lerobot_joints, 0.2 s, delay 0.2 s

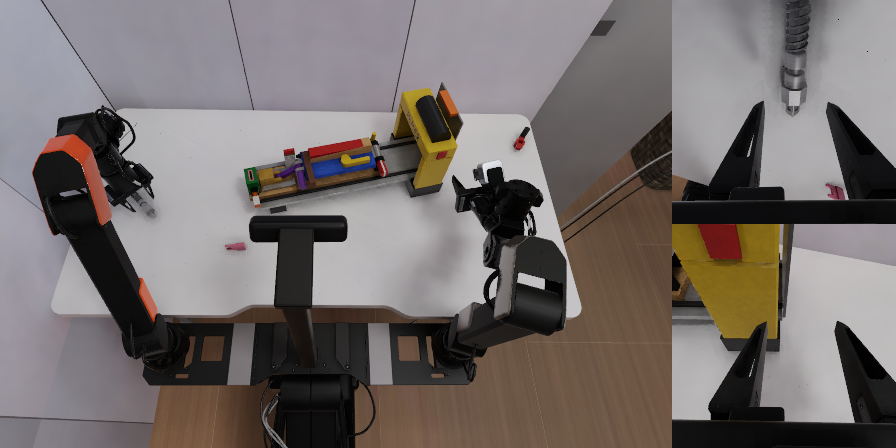R joints -17 82 -19 -44 26 -13, 337 -353 133, 92 18 -34, 21 -98 5, 51. L joints 15 116 -90 63 -3 -31, 317 409 47, -2 -5 -100, 73 -69 2, 47. Camera -178 -37 896, 46 -2 -89, -1 -100 2
{"right_j1.pos": -17.2, "right_j2.pos": 82.1, "right_j3.pos": -18.8, "right_j4.pos": -44.0, "right_j5.pos": 26.5, "right_j6.pos": -12.8, "right_grip.pos": 53, "left_j1.pos": 15.1, "left_j2.pos": 115.6, "left_j3.pos": -89.7, "left_j4.pos": 62.8, "left_j5.pos": -2.8, "left_j6.pos": -30.6, "left_grip.pos": 49}

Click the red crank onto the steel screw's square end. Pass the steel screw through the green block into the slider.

{"right_j1.pos": -21.9, "right_j2.pos": 92.6, "right_j3.pos": -21.1, "right_j4.pos": -48.7, "right_j5.pos": 24.9, "right_j6.pos": -11.4, "right_grip.pos": 52, "left_j1.pos": 15.2, "left_j2.pos": 115.7, "left_j3.pos": -89.5, "left_j4.pos": 62.5, "left_j5.pos": -2.8, "left_j6.pos": -30.3, "left_grip.pos": 49}
